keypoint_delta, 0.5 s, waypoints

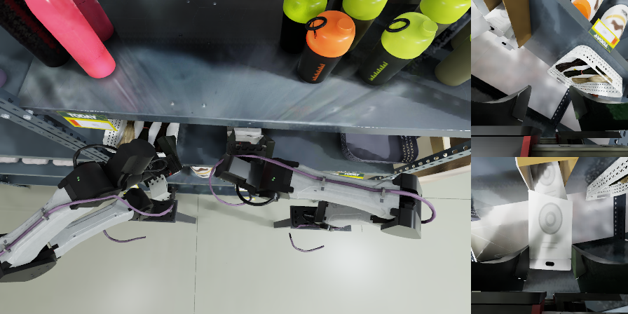R 34 613 269, -12 63 77, -99 -17 -2, 78. L -218 637 242, 34 77 54, -81 53 -25, 87. Camera 831, 0 95 31, 100 0 0

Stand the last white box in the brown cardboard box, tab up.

R486504501464486505544504504 L500500500497502499505497500
